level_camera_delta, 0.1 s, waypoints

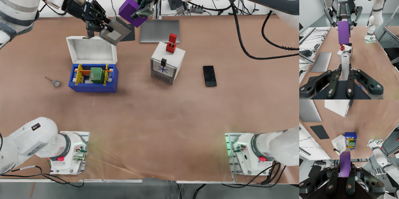R -65 419 481, -72 69 -1, -2 -3 -100, 31. L -176 485 481, 70 71 0, 0 0 -100, 25. Camera 933, -2 95 31, 100 2 0

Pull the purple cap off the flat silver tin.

R505498497500500500469 L501498499500500499475
